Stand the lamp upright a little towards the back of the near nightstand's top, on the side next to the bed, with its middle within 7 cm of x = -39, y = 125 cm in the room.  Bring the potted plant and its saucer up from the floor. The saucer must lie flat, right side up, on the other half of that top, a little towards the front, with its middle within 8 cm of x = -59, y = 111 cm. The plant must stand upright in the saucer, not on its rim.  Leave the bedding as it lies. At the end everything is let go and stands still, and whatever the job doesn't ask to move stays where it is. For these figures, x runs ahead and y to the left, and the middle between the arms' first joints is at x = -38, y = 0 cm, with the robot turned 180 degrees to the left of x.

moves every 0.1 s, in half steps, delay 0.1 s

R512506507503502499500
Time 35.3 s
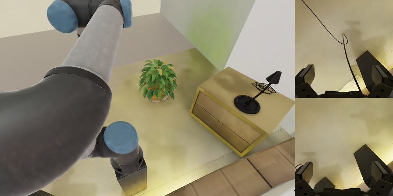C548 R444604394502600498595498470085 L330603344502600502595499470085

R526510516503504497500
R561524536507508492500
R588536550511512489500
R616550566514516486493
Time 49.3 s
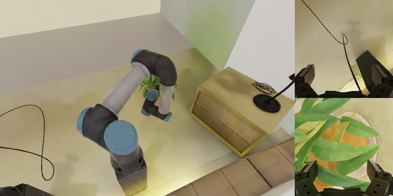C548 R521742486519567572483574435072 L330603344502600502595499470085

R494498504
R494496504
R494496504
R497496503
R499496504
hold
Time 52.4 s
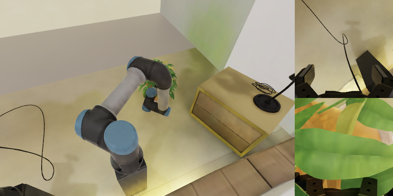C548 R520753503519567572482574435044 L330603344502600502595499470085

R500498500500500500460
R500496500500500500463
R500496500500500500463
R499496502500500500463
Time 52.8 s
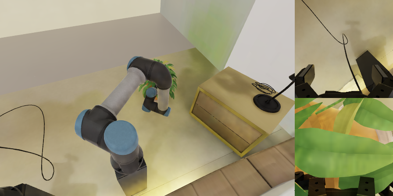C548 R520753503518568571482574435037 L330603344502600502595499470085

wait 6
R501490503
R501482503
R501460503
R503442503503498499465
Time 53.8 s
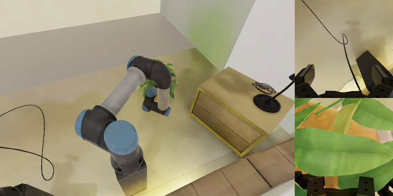C548 R520752503518568571482573434035 L330603344502600502595499470085

R502428505503498499465
R500426504503498499465
R492438499
R481452493503496497490
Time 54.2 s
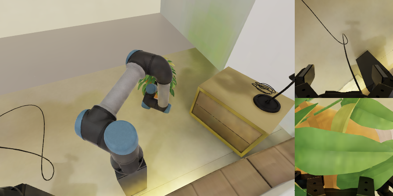C548 R519744502517569570482572433035 L330603344502600502595499470085

R460472481503492497490
R449480472503488497490
R428484460504486500490
R417484454504484500490
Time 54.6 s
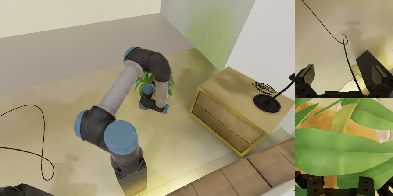C548 R512740497514569571485572432035 L330603344502600502595499470085

R407484447504482500490
R405486447505482498490
R403486446505482498490
R403488446505482498490
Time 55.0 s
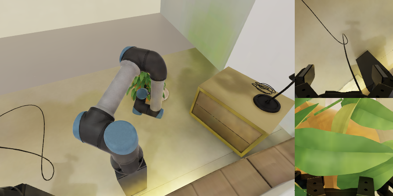C548 R492740485505569572493572431035 L330603344502600502595499470085

R404490444503482499490
R402492442503482499490
R405494445503482499490
R409496446504484500490
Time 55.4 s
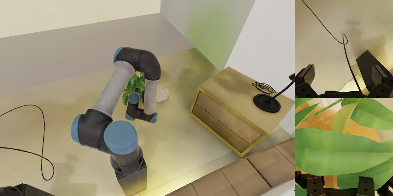C548 R474739474497569572501572431035 L330603344502600502595499470085

R426502457504486500490
R441506465503490499490
R465520480503492499490
R477528487
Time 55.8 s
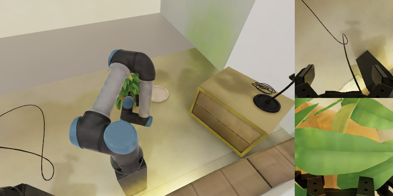C548 R462740466492569572506573432035 L330603344502600502595499470085

R493538497
R499540502
R502534505
R502528505
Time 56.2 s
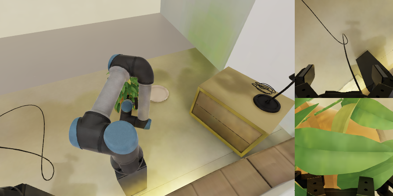C548 R459748464491569572508573432035 L330603344502600502595499470085

R504518506
R504516506
R504506506
R504500506
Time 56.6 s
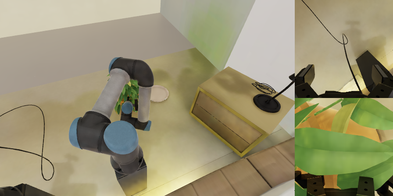C548 R459752464490569572508573432034 L330603344502600502595499470085

R504494506
R502494505
R503496503
hold
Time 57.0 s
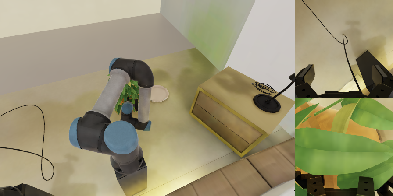C548 R459752464491568573508573432035 L330603344502600502595499470085

hold
R500498500
R501498498
R501496496500500500525
R500494494500500500525
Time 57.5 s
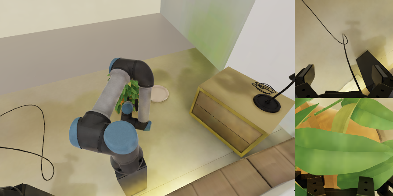C548 R459752464491568573508574433035 L330603344502600502595499470085

R502480477500500500525
R505466464500500500519
R513454449496502500505
R520452448494502500500
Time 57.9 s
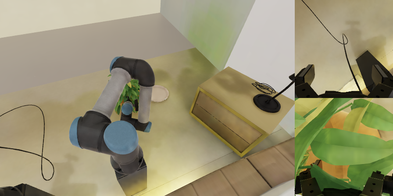C548 R460747460491567574508574434059 L330603344502600502595499470085

R543468471487506501500
R560486499482510502500
R590508538473516503493
R609520556470520501493
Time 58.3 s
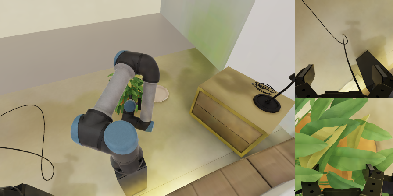C548 R466741457493571571505571430059 L330603344502600502595499470085

R628526574463522501489
R632528576463524503500
R633526578463524503491
R631528578463524503495
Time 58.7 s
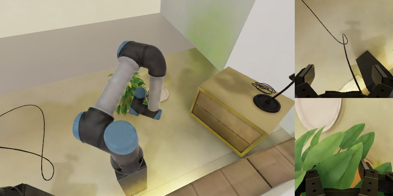C548 R488744470500583556495555417048 L330603344502600502595499470085

R619542575465522502492
R610558572467520502500
R579584558478514502500
R555598547482510502500
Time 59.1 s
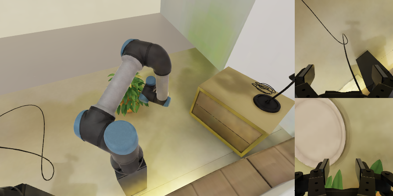C548 R513751488506593536481536409039 L330603344502600502595499470085

R525588524491504501500
R512566509493502502500
R498538493
R497524490495502502500
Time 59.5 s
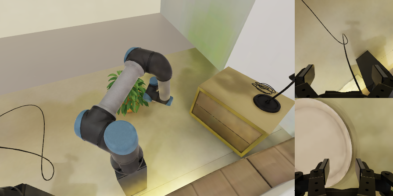C548 R518763495507594532479533408039 L330603344502600502595499470085

R497516486495502502500
R497514486
R497514486
R496514488
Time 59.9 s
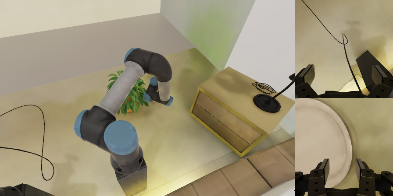C548 R519764495507595532478533408039 L330603344502600502595499470085

R497510490
R498506493
R500504496
hold
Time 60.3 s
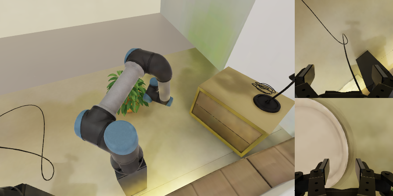C548 R518766494506595530477531408039 L330603344502600502595499470085

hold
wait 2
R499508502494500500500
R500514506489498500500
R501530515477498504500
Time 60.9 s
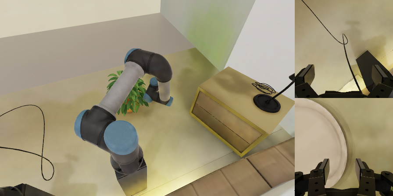C548 R518766493506595529477530407039 L330603344502600502595499470085

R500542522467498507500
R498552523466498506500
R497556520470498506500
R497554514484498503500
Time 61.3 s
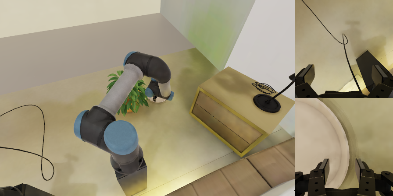C548 R519774497503600509477510403039 L330603344502600502595499470085

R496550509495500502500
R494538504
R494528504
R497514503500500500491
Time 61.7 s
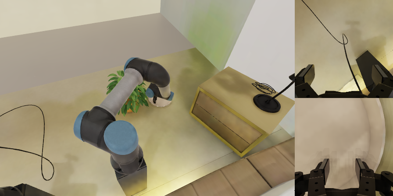C548 R519783498501600504477505403039 L330603344502600502595499470085

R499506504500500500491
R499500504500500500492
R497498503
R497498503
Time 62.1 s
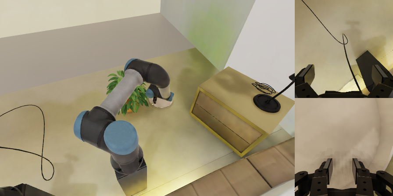C548 R519784498501600504477504403030 L330603344502600502595499470085

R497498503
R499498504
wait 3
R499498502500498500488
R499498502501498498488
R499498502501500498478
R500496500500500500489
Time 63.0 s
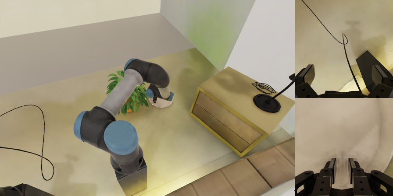C548 R519784498502600504478505403019 L330603344502600502595499470085

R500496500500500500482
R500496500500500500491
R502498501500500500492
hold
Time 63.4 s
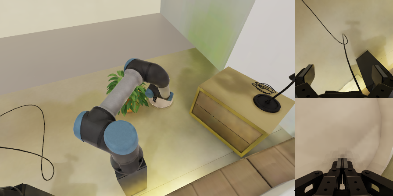C548 R519784498502600504478505403001 L330603344502600502595499470085

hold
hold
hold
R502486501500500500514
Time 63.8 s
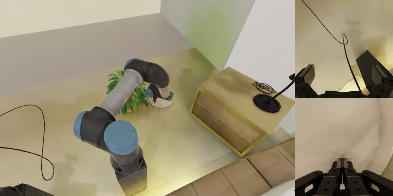C548 R518784498501600504478504403001 L330603344502600502595499470085

R502472501
R505454493500502500516
R506444485
R516456459500504500512
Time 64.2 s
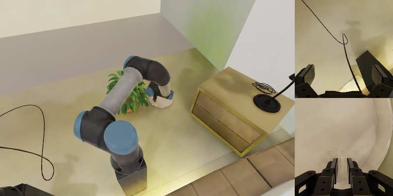C548 R519778497501600504478504403016 L330603344502600502595499470085

R523474440500506500509
R530494421500508500518
R531500418500508500509
R524518436500506500512
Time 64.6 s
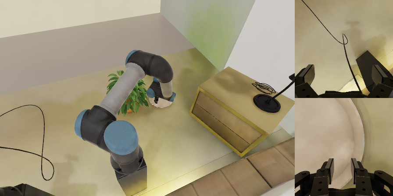C548 R523774486502600504474504404031 L330603344502600502595499470085

R517530460
R508542486
R504548495
R500544500
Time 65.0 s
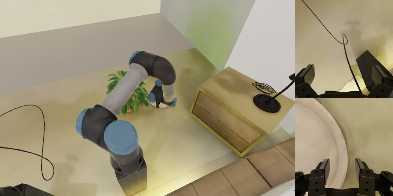C548 R526779480502600504472505404038 L330603344502600502595499470085

R499536497
R497520497500500500492
R499512497500500500492
R499506497500500500492
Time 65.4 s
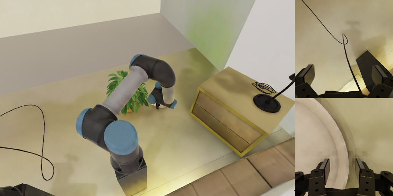C548 R526783480502600504472505404035 L330603344502600502595499470085

R497508497
R497508497
R499506497
hold
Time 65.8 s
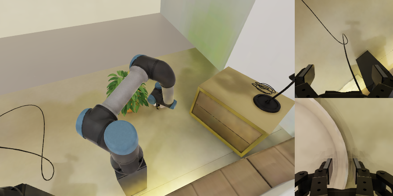C548 R526784480502600504472505404030 L330603344502600502595499470085

hold
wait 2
R500500500500500500488
R500498500500500500488
R500498500500500500479
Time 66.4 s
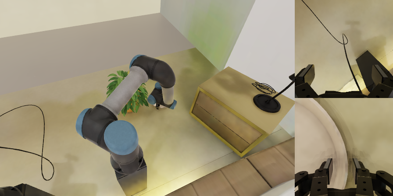C548 R526784480502600504472505404024 L330603344502600502595499470085

R500498500500500500489
R500496500500500500482
R500494500500500500486
R500494500500500500486
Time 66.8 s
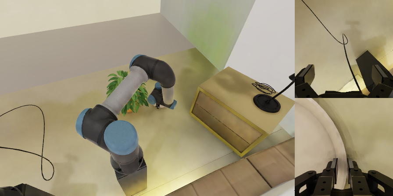C548 R526784479502600504472505404014 L330603344502600502595499470085

R500496500500500500486
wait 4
R500494500504500500490
R499492502510500497490
R501484503522500493490
R503478503531500491490
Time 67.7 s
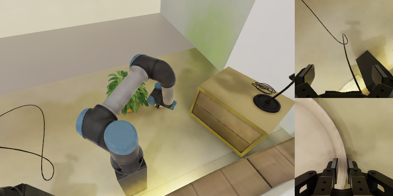C548 R525783480503600509472509404013 L330603344502600502595499470085

R503464503544500487488
R505456504551500485489
R506448502553502484491
R507446498551502485493
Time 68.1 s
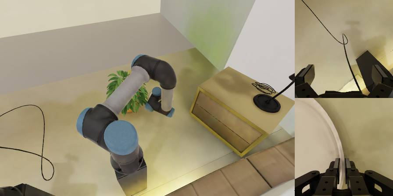C548 R526776481512593536474538411007 L330603344502600502595499470085

R508436495538502489494
R512430492526502493494
R521402491512504496494
R530376490505506498494
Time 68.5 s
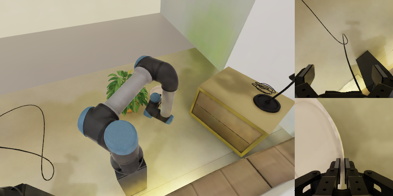C548 R527766480518582555476558422006 L330603344502600502595499470085

R534352489502506501494
R537348488502506501494
R537346488
R537346488501506498494
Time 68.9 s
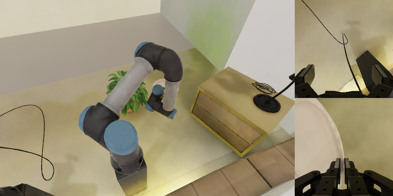C548 R533738477520580556474559424006 L330603344502600502595499470085

R537346488501506498494
R539346487501508498494
R549350482500508500494
R560354478502510501494
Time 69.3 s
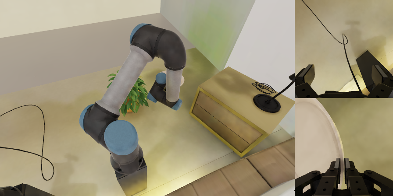C548 R539710475522580555471559425006 L330603344502600502595499470085

R580370468502514501494
R596384462503516499494
R617412452500520500494
R628432446500522500494
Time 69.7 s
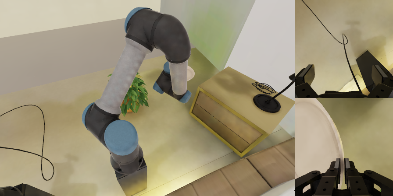C548 R554688469527580553464560428006 L330603344502600502595499470085

R640462442500524500494
R644476441501524498494
R647492440501524498494
R645498439501524498494
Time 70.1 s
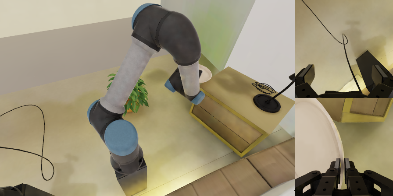C548 R579681458535580548454559434006 L330603344502600502595499470085

R646504438500526500494
R647506438500526500494
R645506439500526500494
R640506442500524500494
